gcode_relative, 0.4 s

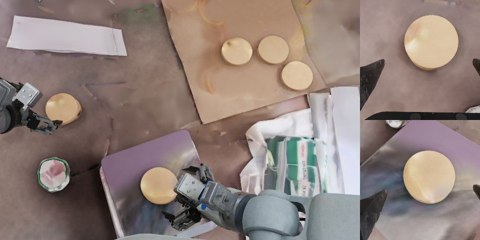R 248 56 172, 23 60 -76, 94 -35 0, 101. L 431 400 77, 41 -23 -88, -48 -88 1, 101. Camera 99 24 1192, 29 3 -96, 10 -99 0

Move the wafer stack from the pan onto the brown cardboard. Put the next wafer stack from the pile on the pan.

T1 G91 G1 X8.6 Y15.9 Z-22.3 A0.0 B0.0 C0.0 S101.1
T2 G91 G1 X14.2 Y-15.7 Z-24.8 A0.0 B0.0 C0.0 S101.4
